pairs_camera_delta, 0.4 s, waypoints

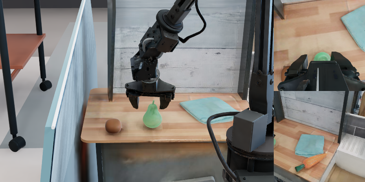R 26 23 870, 6 58 81, 99 5 -11, 45. Camera 403, 0 -93 -37

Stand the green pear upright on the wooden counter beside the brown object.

position x=+4 y=+27 z=+12 rotation rx=-0.9 ry=+1.4 rz=-0.1
